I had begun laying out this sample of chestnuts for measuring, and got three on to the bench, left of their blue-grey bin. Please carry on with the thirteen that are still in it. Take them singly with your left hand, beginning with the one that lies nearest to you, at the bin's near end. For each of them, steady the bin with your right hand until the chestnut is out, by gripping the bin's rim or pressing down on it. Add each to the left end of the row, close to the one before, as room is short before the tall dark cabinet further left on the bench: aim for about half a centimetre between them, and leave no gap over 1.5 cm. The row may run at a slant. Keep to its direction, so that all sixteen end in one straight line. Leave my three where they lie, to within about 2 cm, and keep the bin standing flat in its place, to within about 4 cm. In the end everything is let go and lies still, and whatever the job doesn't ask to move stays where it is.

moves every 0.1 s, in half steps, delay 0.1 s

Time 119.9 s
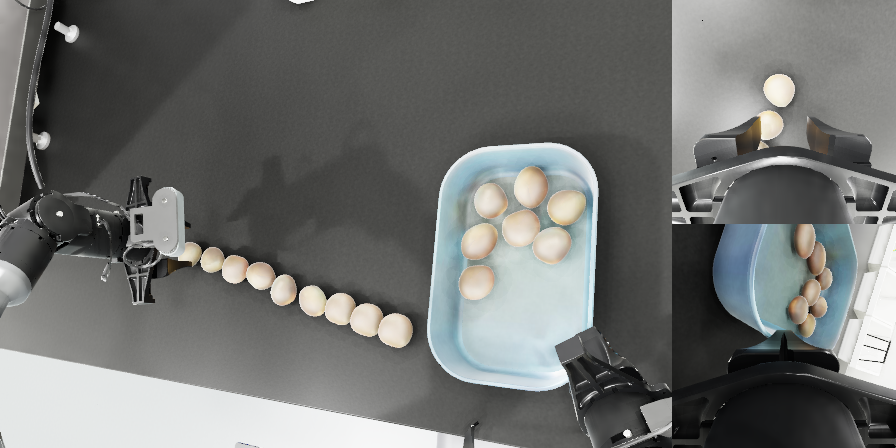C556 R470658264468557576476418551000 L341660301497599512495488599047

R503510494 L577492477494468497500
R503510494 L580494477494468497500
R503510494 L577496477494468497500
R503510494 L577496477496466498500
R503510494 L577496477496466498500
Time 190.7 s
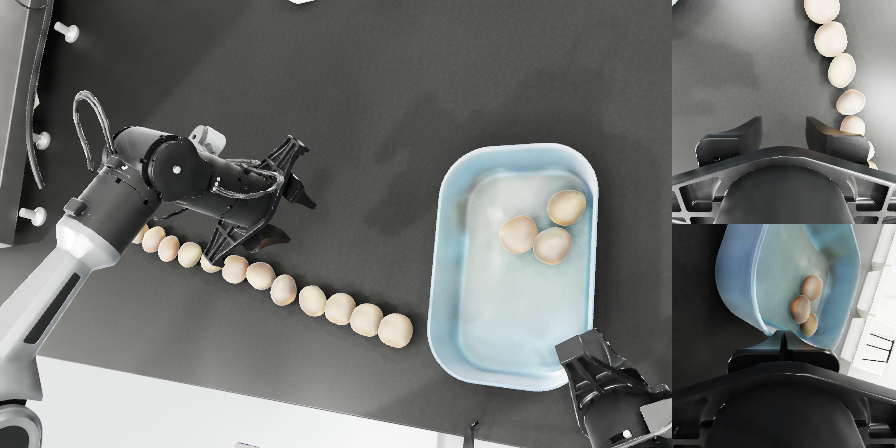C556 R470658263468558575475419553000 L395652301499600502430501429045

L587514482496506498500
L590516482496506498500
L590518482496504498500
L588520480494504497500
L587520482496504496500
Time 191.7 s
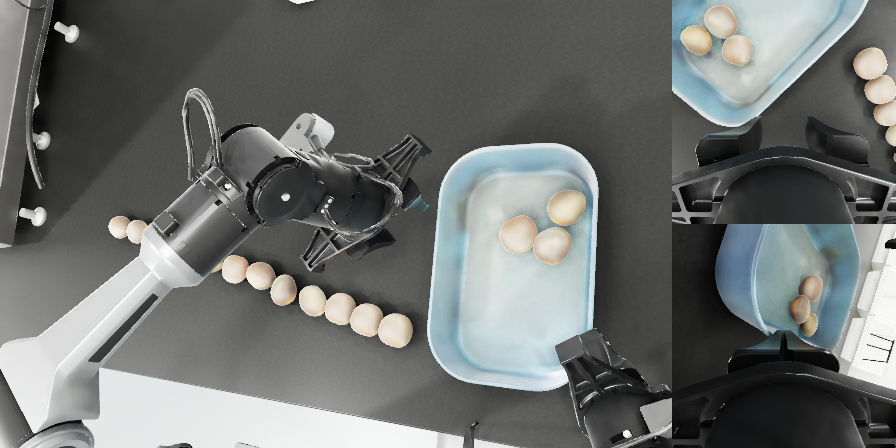C556 R470658263468558575475419553000 L431650295506599508421510440045

L557520488
L551518490497502497500
L548518493497502497500
L553516492
L547516492497502497500
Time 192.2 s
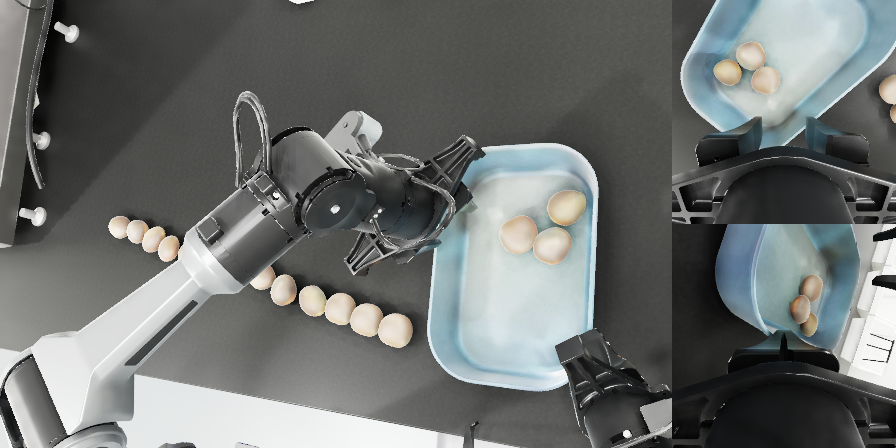C556 R470658263468558575475419553000 L443650293510599510418514444045

L537516490
L527518491496500498500
L524516494
L520516495
L520514495497498500500
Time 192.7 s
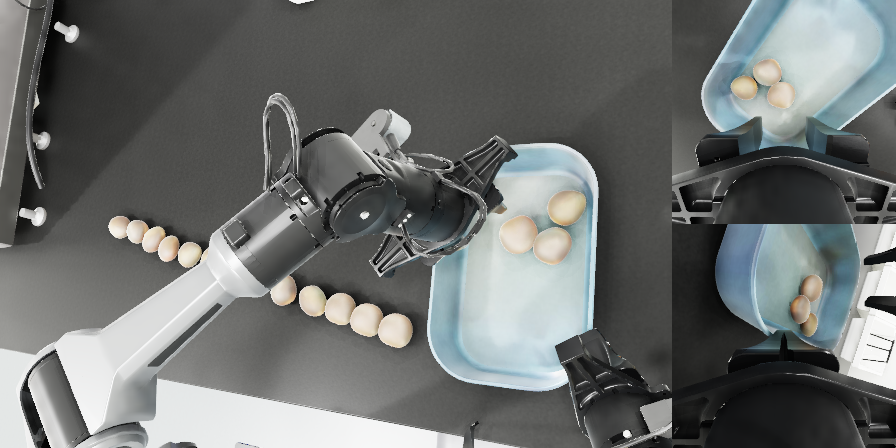C556 R470658263468558575475419553000 L450651292512599511418516446045

L519516494497500500500
L519516494
L516514496
L510514496
L506514497
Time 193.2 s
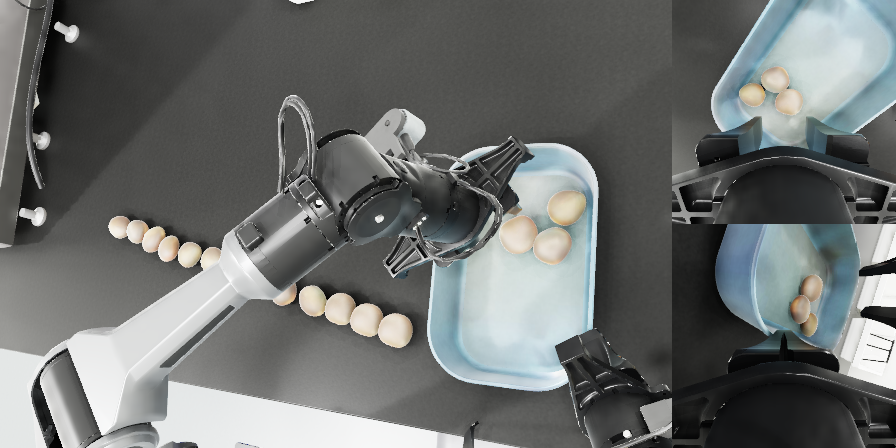C556 R470658263468558575475419553000 L453651292513599511417517447045

L503514497
L501514499
L500514497
L500512497
L500508497
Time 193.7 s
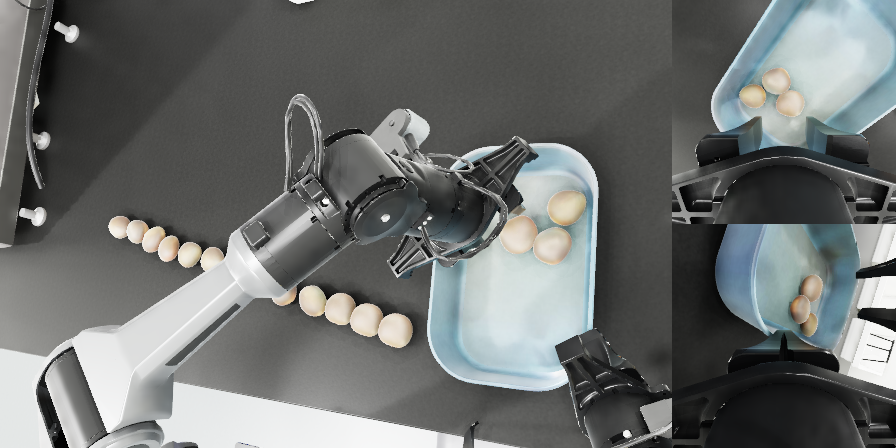C556 R470658263468558575475419553000 L454652292512599511417516446045

L500504497
hold
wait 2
L500520500497500503500
L500540500494500505500
L499558501493500510500
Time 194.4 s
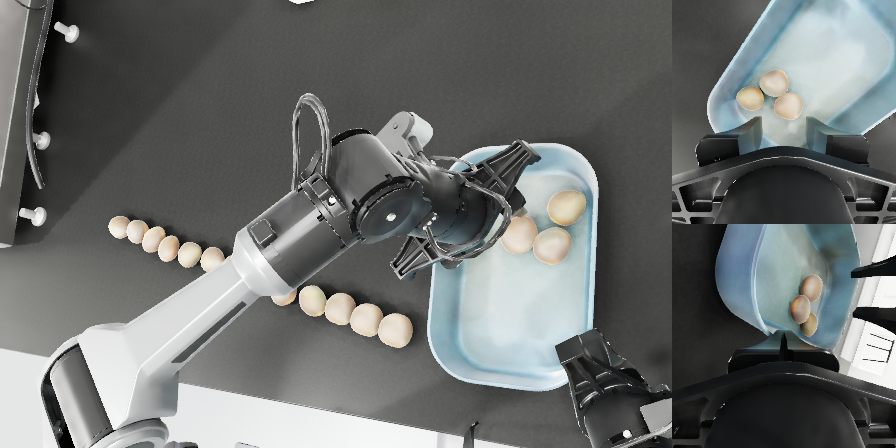C556 R470658263468558575475419553000 L454654291511599509417514445045

L499562501493500510500
L500554503494500508500
L501542504496500507500
L504530504
L504524504499500501500
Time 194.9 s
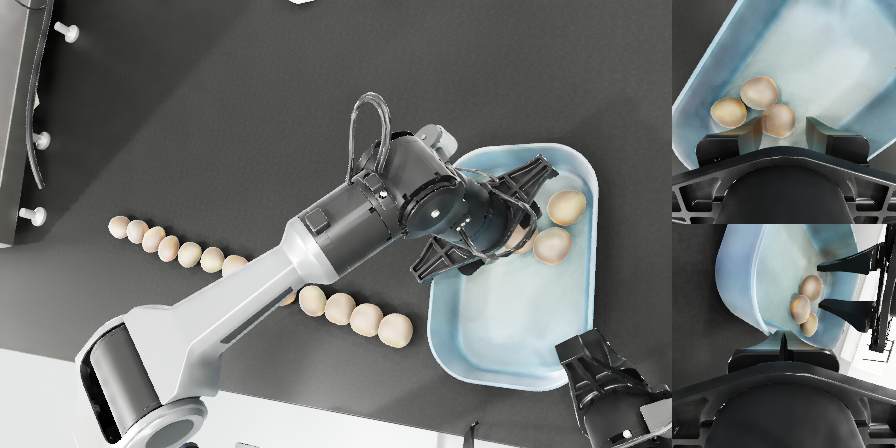C556 R470658263468558575475419553000 L453665291504600503417505445045

L501520504499500501500
L503518503
L500518503497500503500
L500512503
L500510503
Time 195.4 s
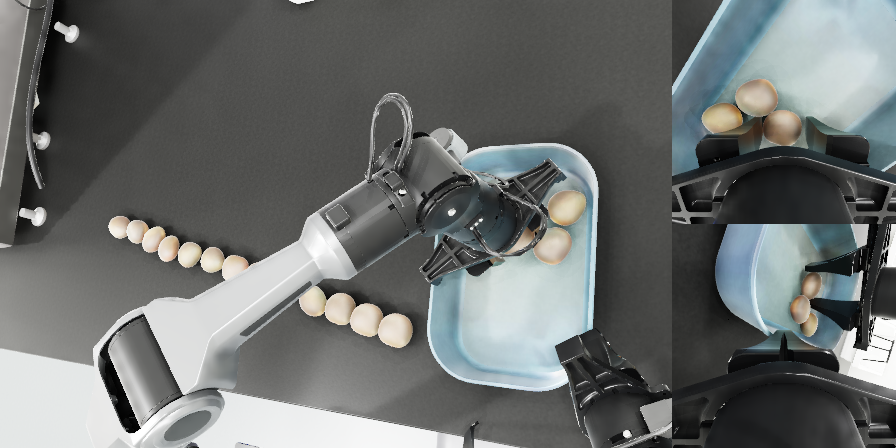C556 R470658263468558575475419553000 L453670291502600501417502444045

L500510503
L500508503
L499506501
L499504501500502500473
L499502501500502500473
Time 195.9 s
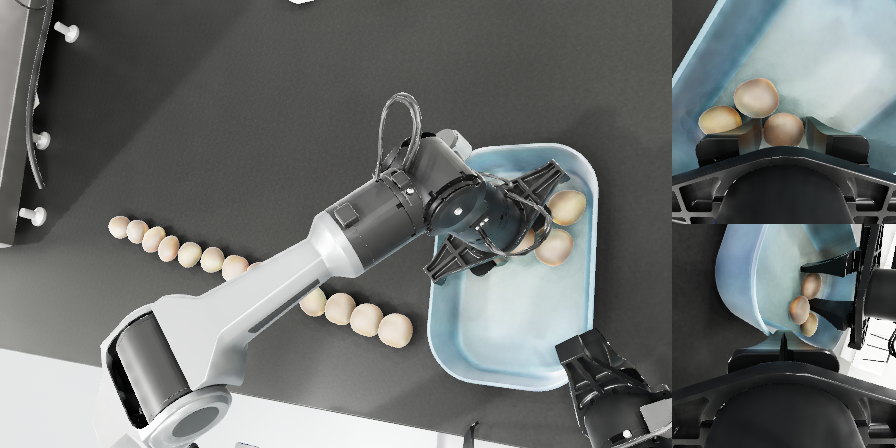C556 R470658263468558575475419553000 L453671291501600501417502444042

L497502500500500500479
L497502500500500500480
L497502500500500500480
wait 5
L499482501501500499490
L499460501504500496490
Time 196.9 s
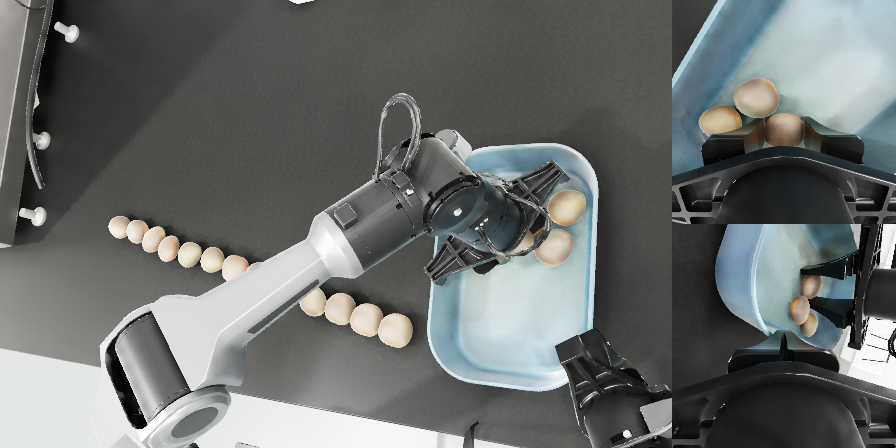C556 R470658263468558575475419553000 L453671291502600501417502444039

L496420501510498488490
L497380503516498479490
L476388509513494482490
L451414512509490489490
L427456516503486497490
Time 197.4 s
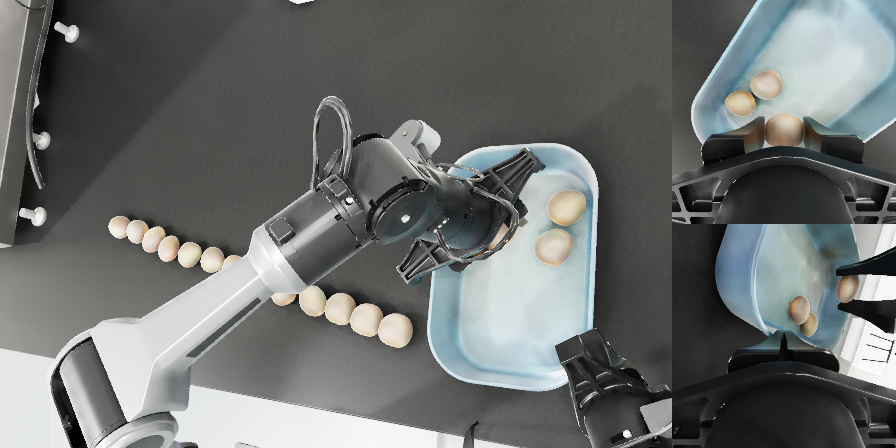C556 R470658263468558575475419553000 L452656291510599507418512444039

L413480518498484504490
L414488520497486506490
L416490521498486504490
L414492520497486506490
L414496520497486506490
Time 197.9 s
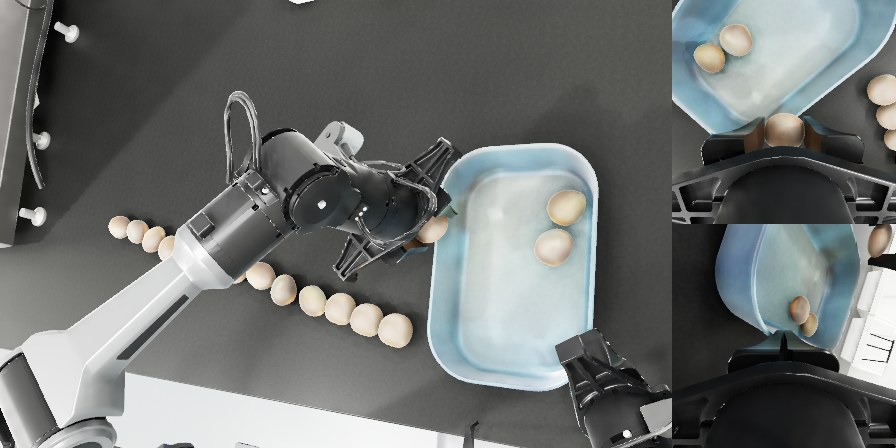C556 R470658263468558575475419553000 L435653294507600506425510435039

L414498520497486506490
L412500520497488506490
L414500520497488506490
L414500520497488506490
L413502518497486506490
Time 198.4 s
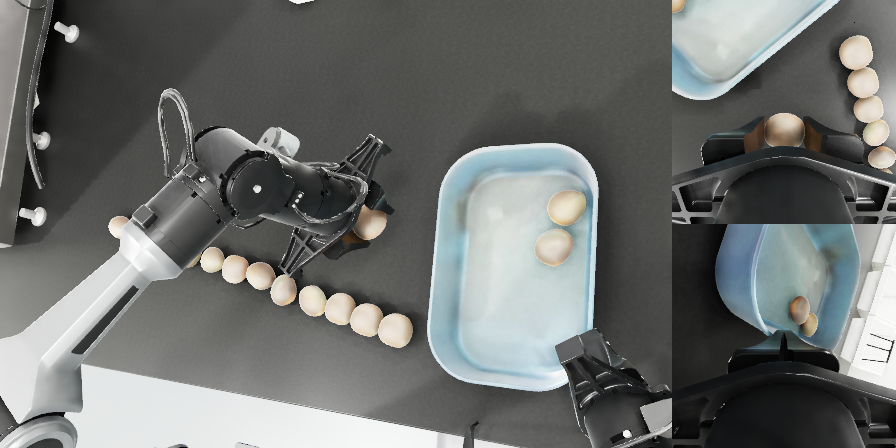C556 R470658263468558575475419553000 L417653297504600504432506427039

L413504518497486506490
L412506520497486506490
L412506520497488506490
L412506520497488506490
L412506520497488506490
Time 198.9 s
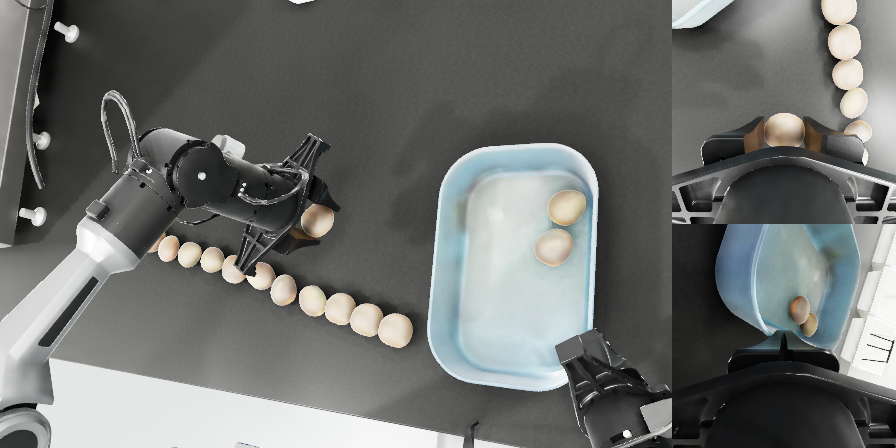C556 R470658263468558575475419553000 L400654300502600501440502420039

L409506519498488504490
L409506519498488504490
L409506519498488504490
L409506519497488506490
L410508518497490506490
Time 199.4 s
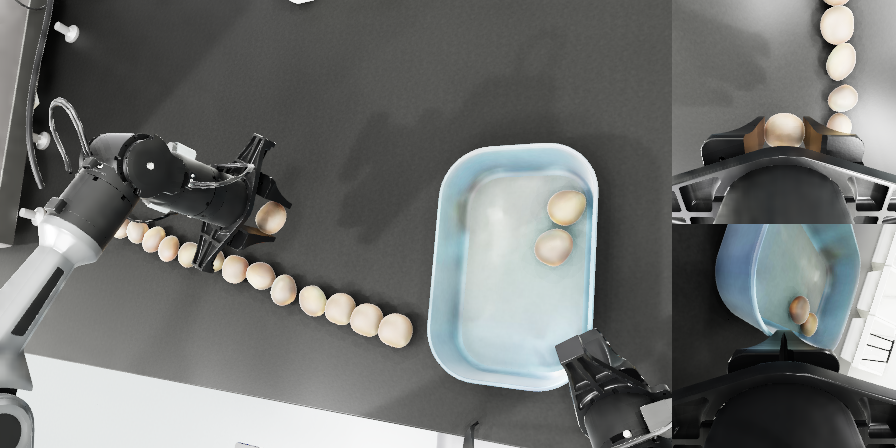C556 R470658263468558575475419553000 L383654304502600501449501414039

L409508517498490504490
L407510518497488503490
L410510518497488503490
L437508515497492503490
L449508515497494503490
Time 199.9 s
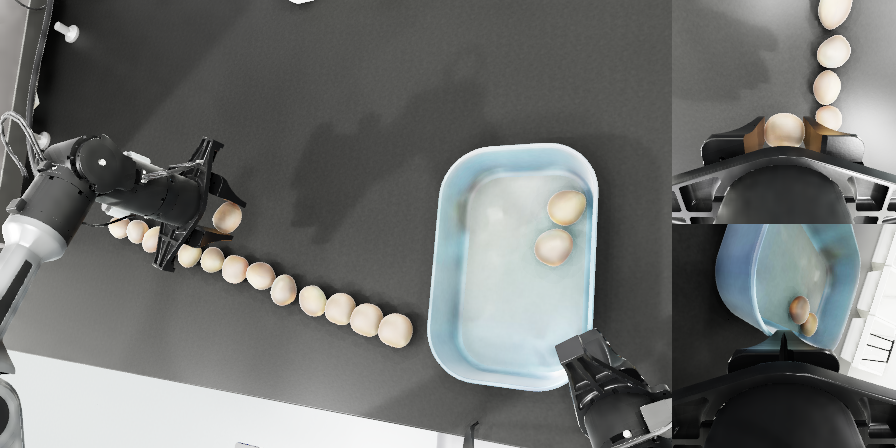C556 R470658263468558575475419553000 L365655306502600501458501409039

L453508514497496503490
L453508514497496503490
L454508513497496503490
L461508511
L469508510497498503490
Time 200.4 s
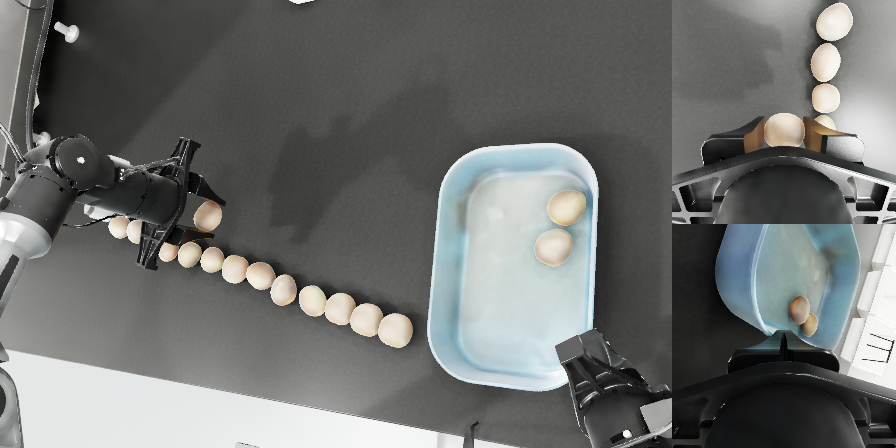C556 R470658263468558575475419553000 L357655308502600501462502408039

L473508509
L476506509497498503490
L476506509
L474506510498498504490
L477506508
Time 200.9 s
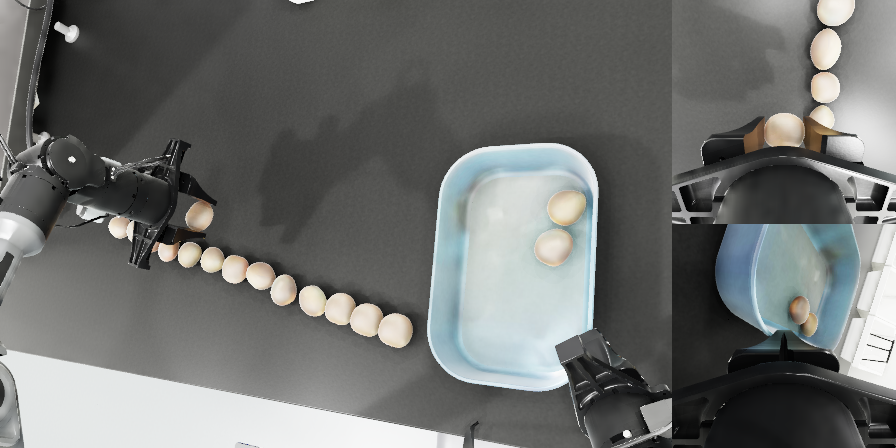C556 R470658263468558575475419553000 L353656309502600501464502407039

L483506508
L487506509
L488506508
L488504508
L490504510
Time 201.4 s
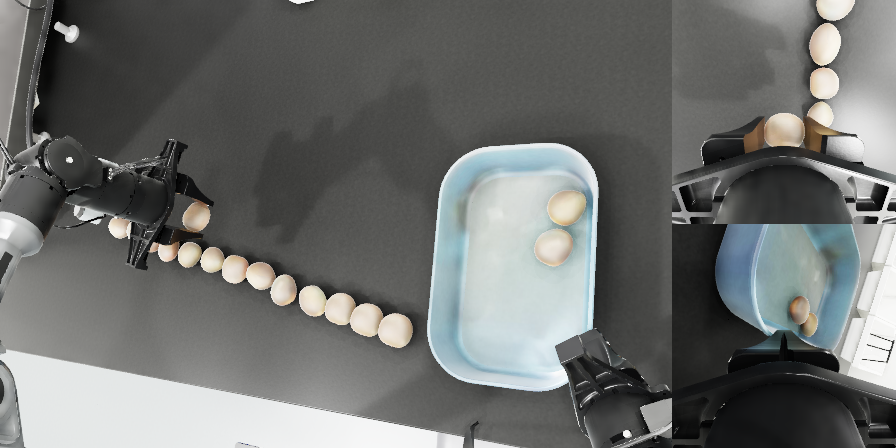C556 R470658263468558575475419553000 L352656309501600501464501407039

L493504507
L496502501
hold
hold
hold
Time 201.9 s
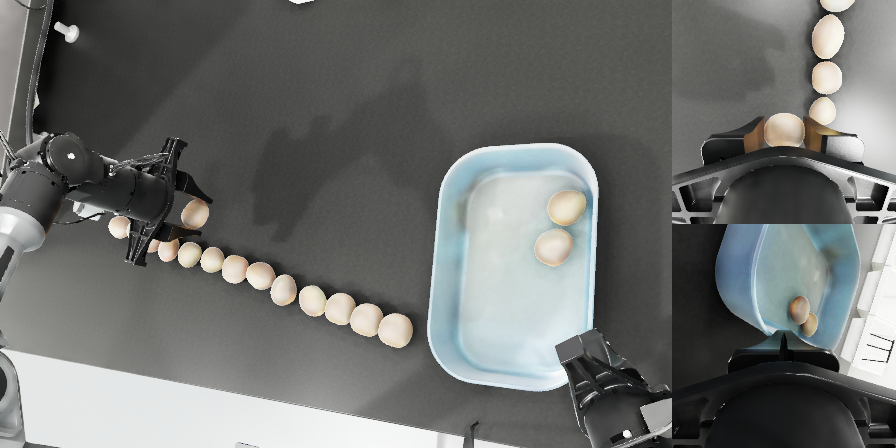C556 R470658263468558575475419553000 L351656310500600501464501407039

hold
L480500502
L460500507
L434500512501500501490
L422500513501500501490
L420500511501500501490
L419500510503500503490
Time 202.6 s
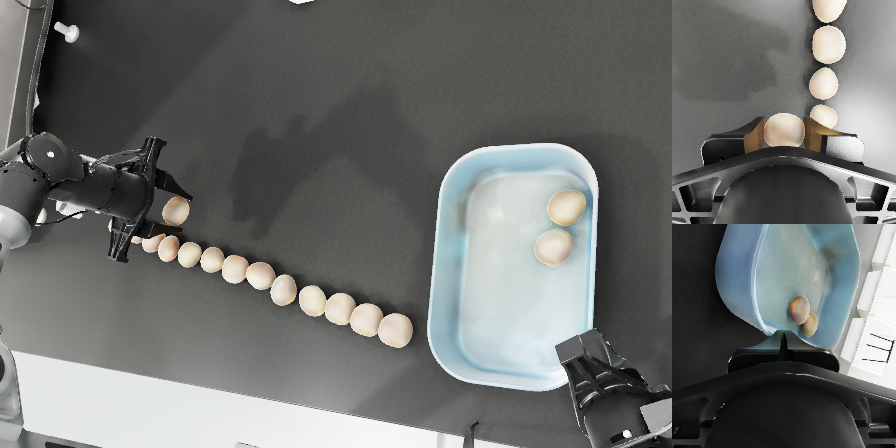C556 R470658263468558575475419553000 L340657313499600503464502407039

L419500510
L420500511503502503490
L419498513506502503490
L416496513507502504490
L417494514507500504490
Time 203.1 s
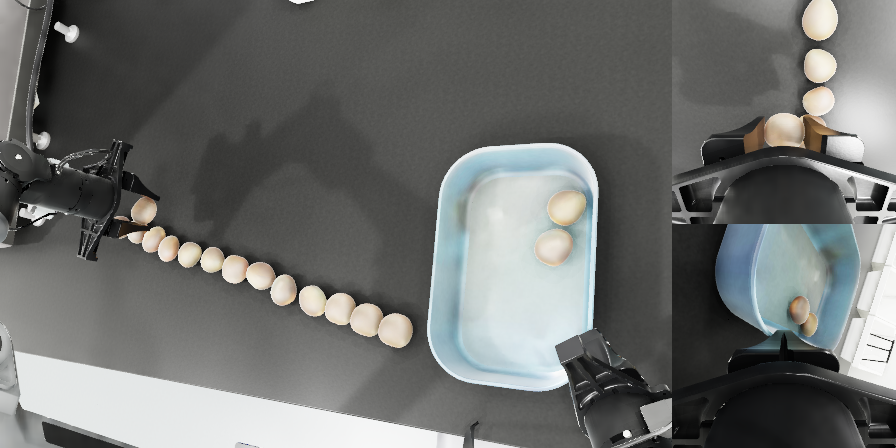C556 R470658263468558575475419553000 L322658316498600505464504407039

L419492516508500506490
L419492516508500506490
L419490516507502507490
L417488517508502509490
L417486517510502510490
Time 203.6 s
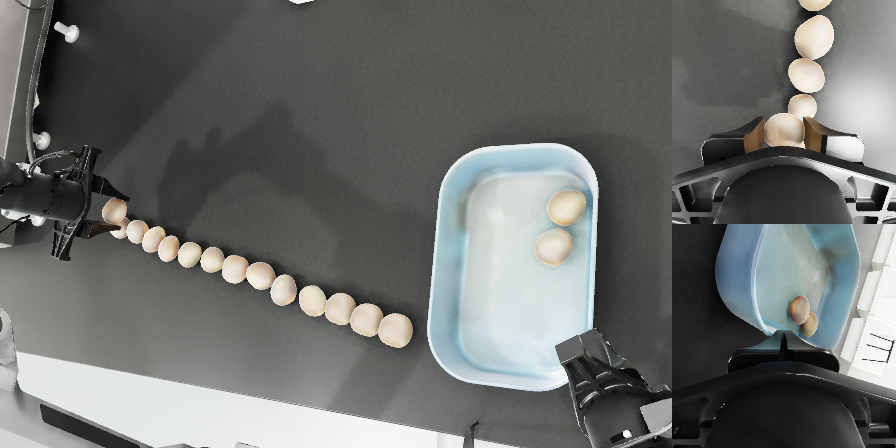C556 R470658263468558575475419553000 L305660319495599509465506407039

L419484516511500509490
L420490517510500510490
L427496516508500509490
L447494514507500507490
L466500510504502504490
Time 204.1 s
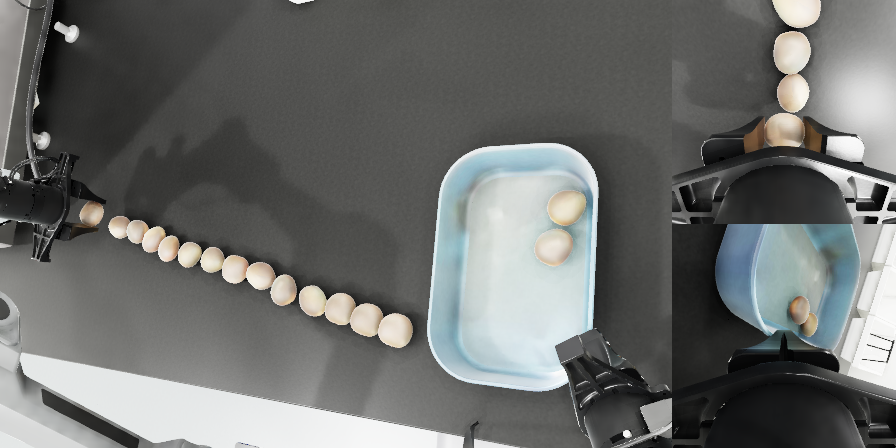C556 R470658263468558575475419553000 L288663321491599512465508407039

L478502509
L483502508504502502490
L486498508504500502490
L487490509
L493486510506500503490
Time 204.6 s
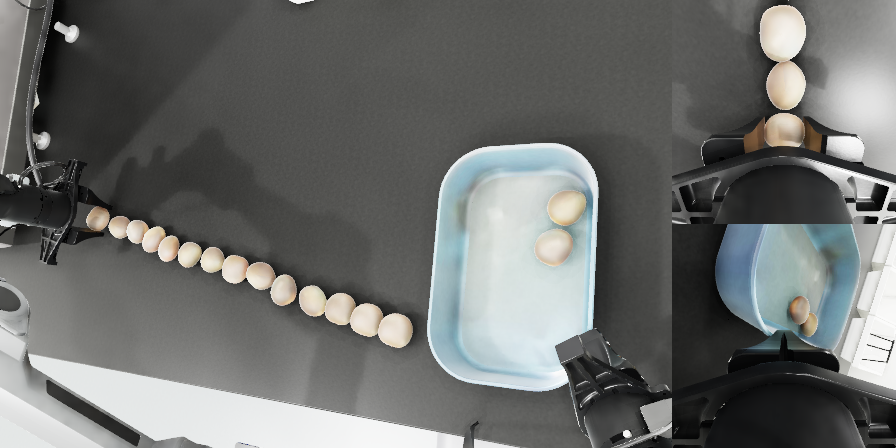C556 R470658263468558575475419553000 L285670321492599509464506407039

L495484510
L497484511506500503490
L497486511504500502490
L497484511
L498480510
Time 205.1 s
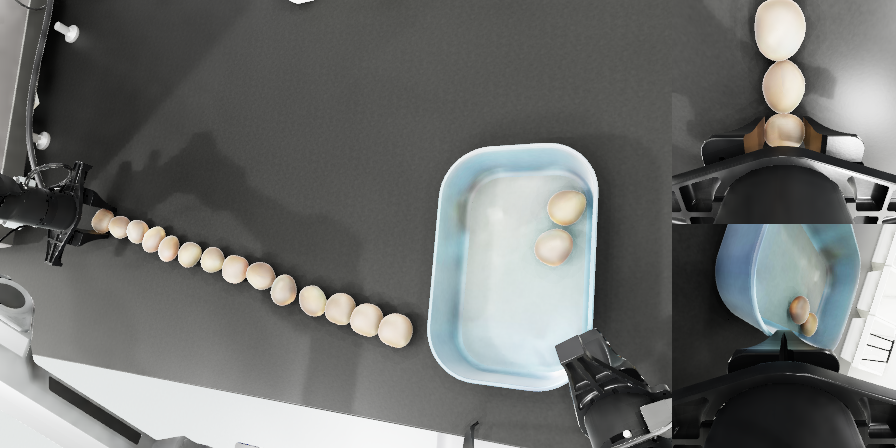C556 R470658263468558575475419553000 L284673321493599508464505407039

L498480507
L498480507506500503490
L498480507506500503490
L498480507506500503490
L498482507
L500482506
L500484506
L500484506
L498488504
L500494503
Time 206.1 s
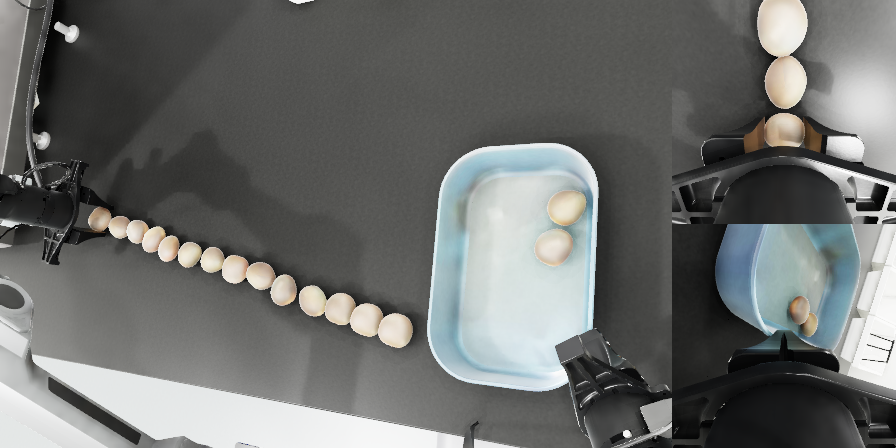C556 R470658263468558575475419553000 L284671322492599509464506407039

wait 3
R501502499 L501502501
R501500499
L501506501
L503508500
L503506500499500499514
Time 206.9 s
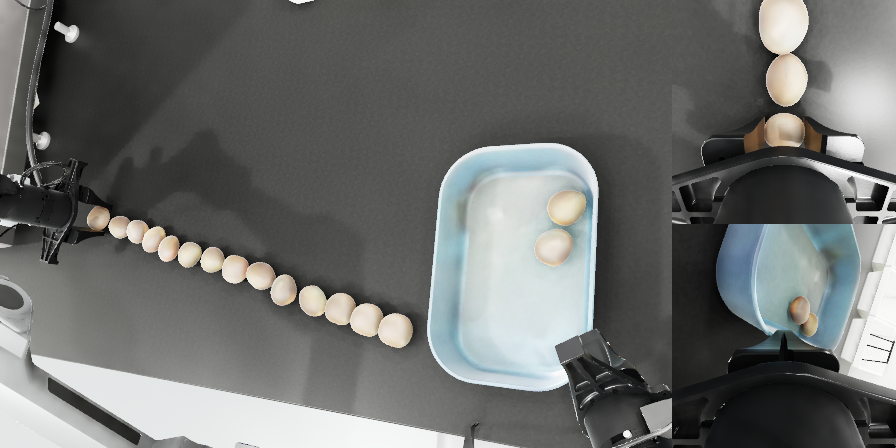C556 R470658263468558575475419553000 L283671322492599510464506407039

L503504500499500499511
L503504500500500500508
L503504500
hold
hold
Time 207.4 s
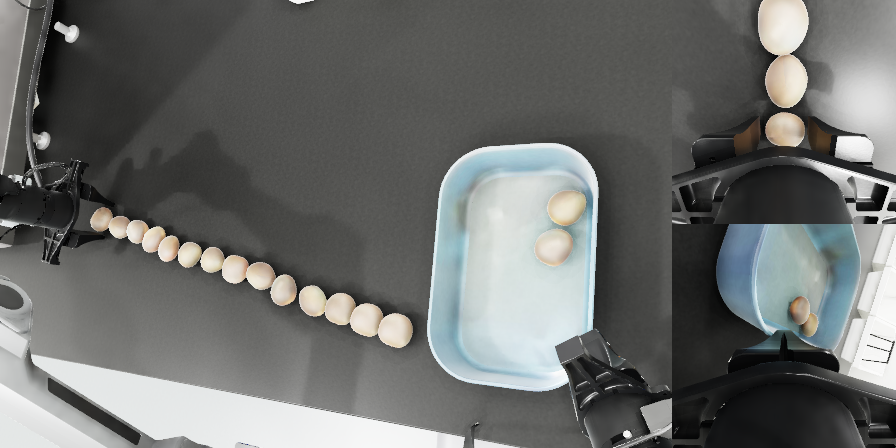C556 R470658263468559575475419553000 L284671322492599510464506407050

L503480500501500501500
L503460500504502504500
L523442495504508504500
L540436490504514504500
L566454485497524500500
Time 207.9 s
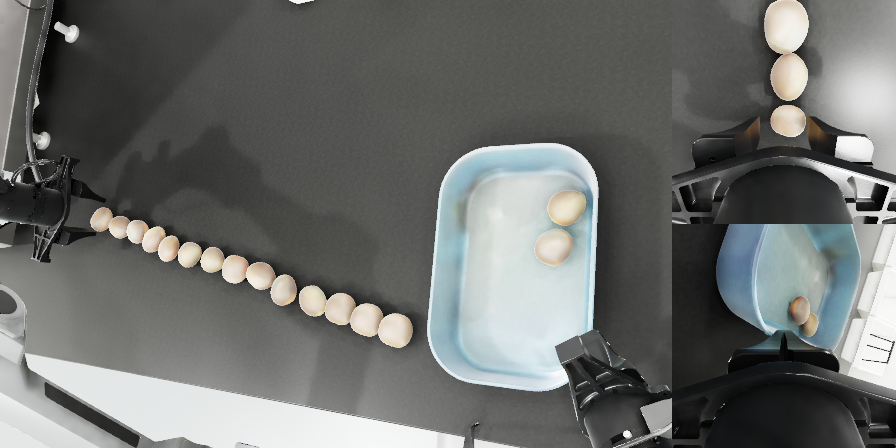C556 R470658263468559575475419553000 L285665322489599513462508408050

L580476483493528498500
L585490483490530495500
L588500483489530494500
L588502483489530494500
L588506480489530494500
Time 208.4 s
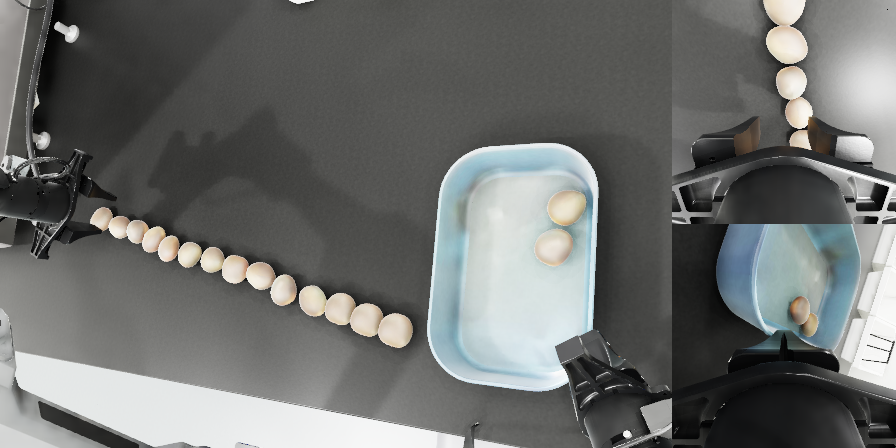C556 R470658263468559575475419553000 L301658319493599511445505417050

L588508480489530494500
L588508480490530493500
L588510480490530493500
L590510482490530493500
L590512482489530494500
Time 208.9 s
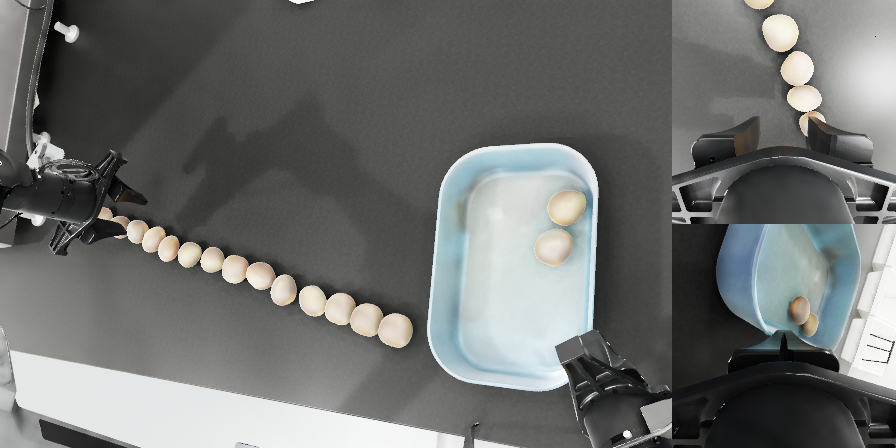C556 R470658263468559575475419553000 L319657315497600507429503430050

L590512482489530494500
L590514479490530495500
L590514476490530495500
L590514476490530495500
L590514479490530495500
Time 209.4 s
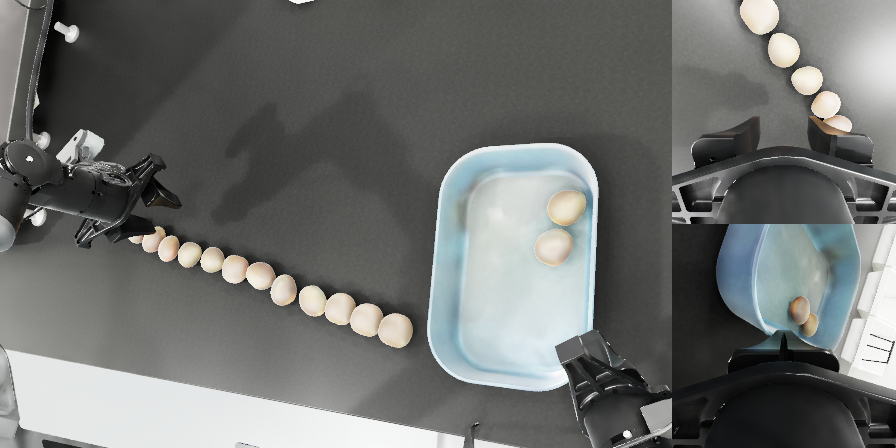C556 R470658263468559575475419553000 L337655312499600504415502447050

L590516479490530495500
L589516478490528495500
L590518476490528495500
L590518476490528495500
L587518476490528495500
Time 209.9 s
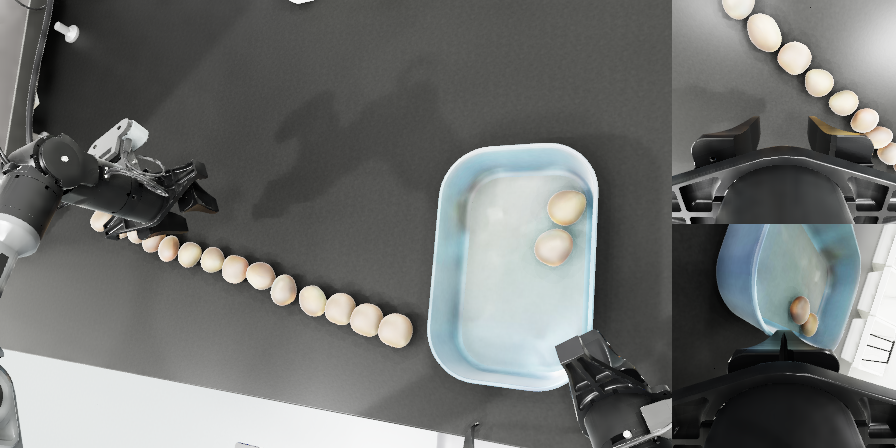C556 R470658263468559575475419553000 L355654308501600503406502466050

L587518476490530498500
L589518475490530498500
L587518476490528498500
L587518476490528498500
L589518475490528498500
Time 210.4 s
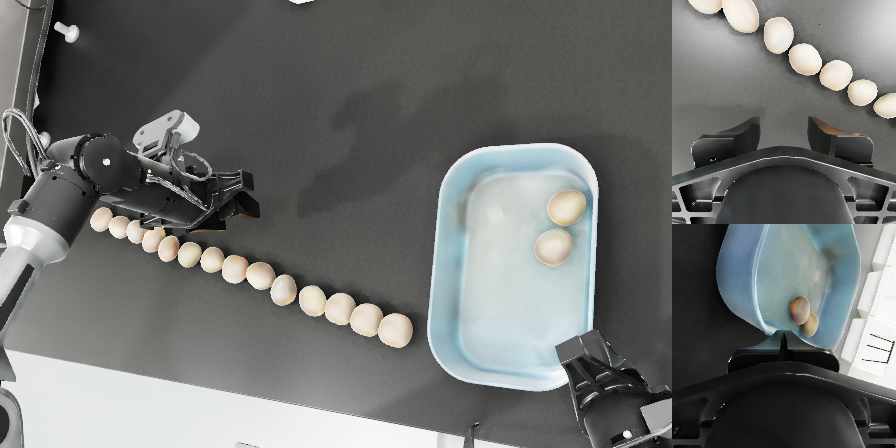C556 R470658263468559575475419553000 L372653305502600503401502487050

L587518473492528500500
L586518472492528500500
L586518472493528498500
L584518473493528498500
L584518476493528498500
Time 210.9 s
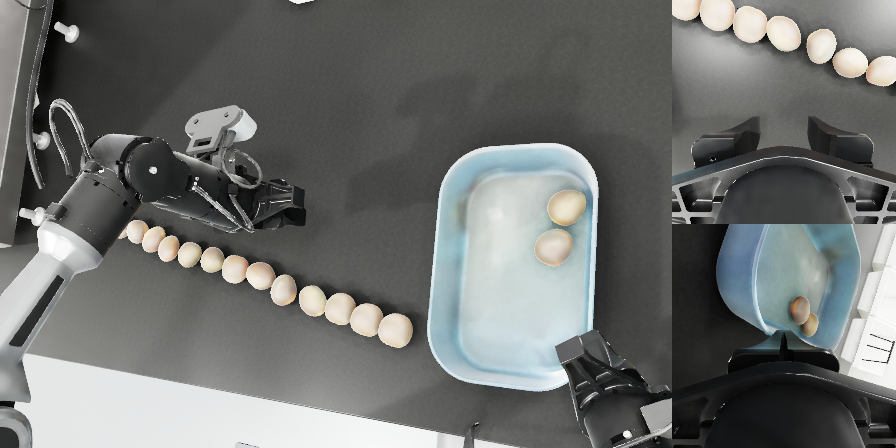C556 R470658263468559575475419553000 L390652301504600503400503509050

L587516479494528500500
L587514482496528498500
L587518482494528500500
L587522482494528500500
L587522482494528500500
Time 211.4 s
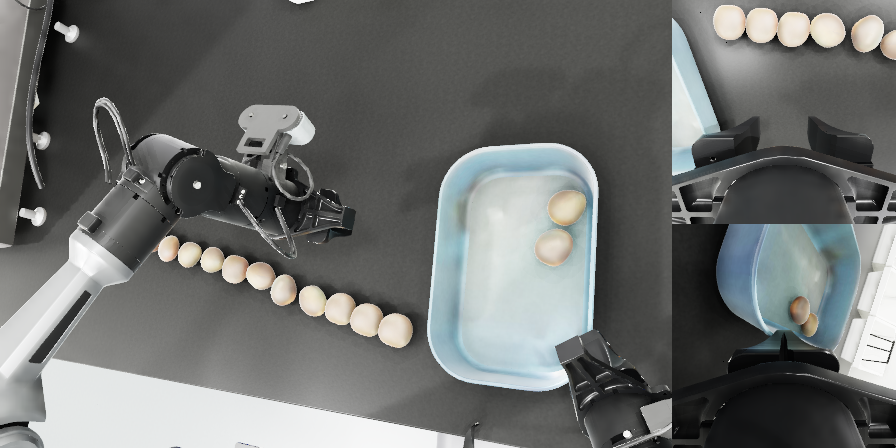C556 R470658263468559575475419553000 L408650297506600505405505529050

L588522480494528500500
L590522482497528500500
L587522482497528500500
L587524482497530500500
L588524483499530499500
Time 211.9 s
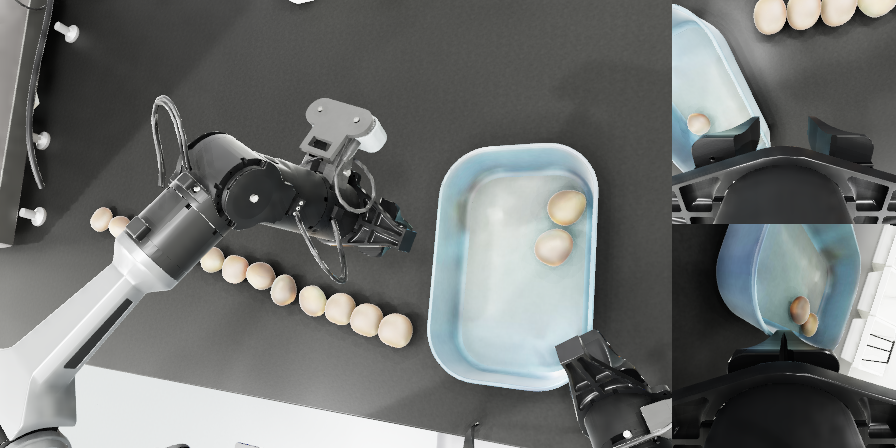C556 R470658263468559575475419553000 L425650294510599506413506549050

L590524482499528499500
L591522483500528497500
L593520485500528497500
L590520485502528496500
L561522489499520499500
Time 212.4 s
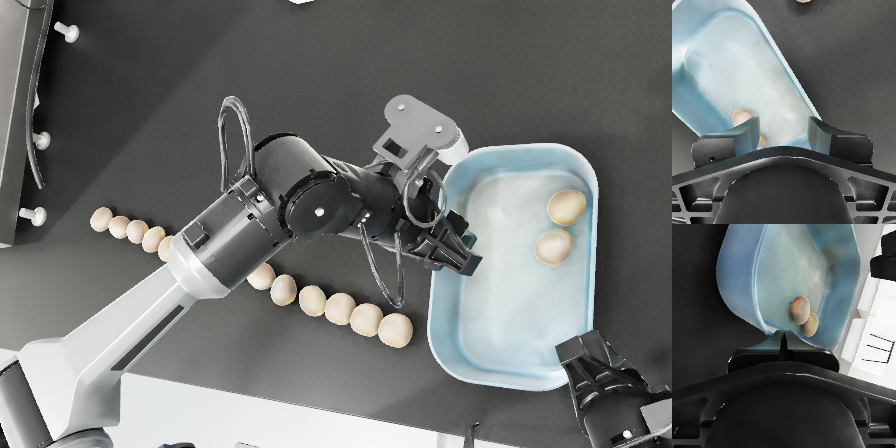C556 R470658263468559575475419553000 L443650290514599507425506566050

L553522489499516499500
L551520493499516499500
L553518492500516497500
L547518492500514497500
L540518493499512499500
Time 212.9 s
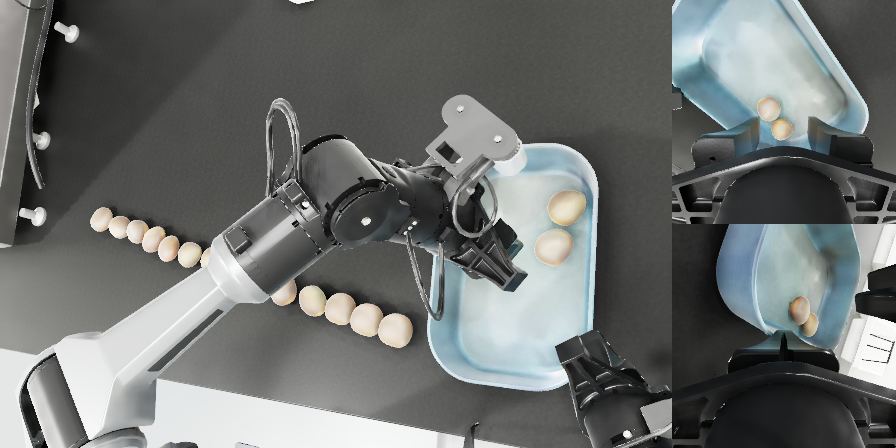C556 R470658263468559575475419553000 L453650288518598507435506575050

L534516496499508499500
L530516497499508499500
L523516498
L523516498497504500500
L523516498497504500500
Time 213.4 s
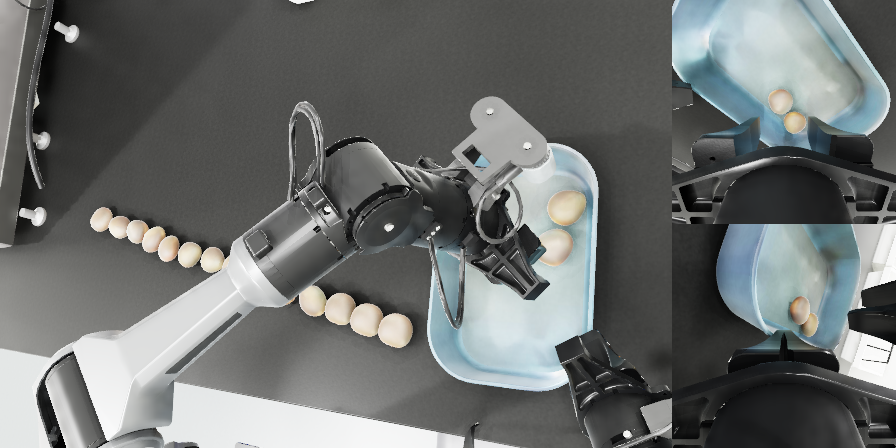C556 R470658263468559575475419553000 L458651287520598507439506579050

L524516497499506499500
L519516496
L514516498
L511516500
L510516502
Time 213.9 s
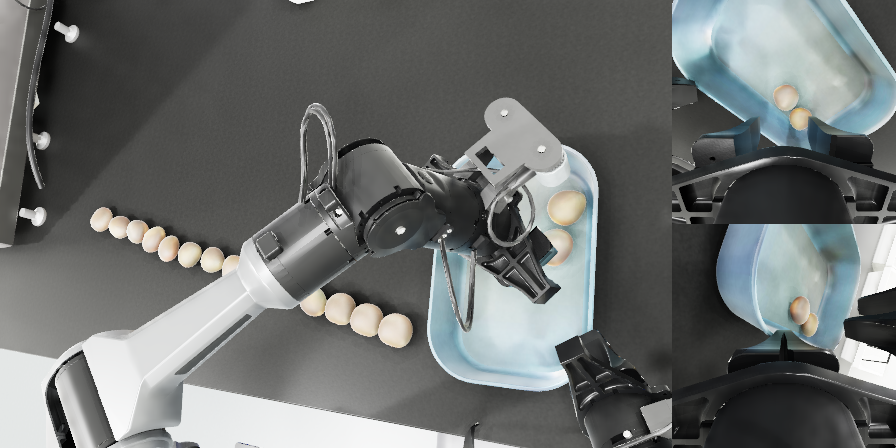C556 R470658263468559575475419553000 L461651287520598508441506581050

L508514500
L508512500
L506506500
L504502502
hold
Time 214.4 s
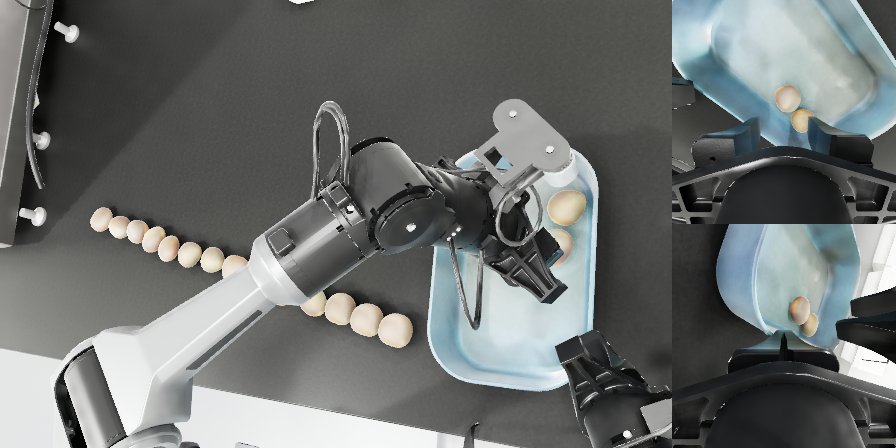C556 R470658263468559575475419553000 L462653287520598506441507581050

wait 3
L500520500498500504500
L500540500494500508500
L499558499494500511500
L497562500492500512500
L496554498494500511500
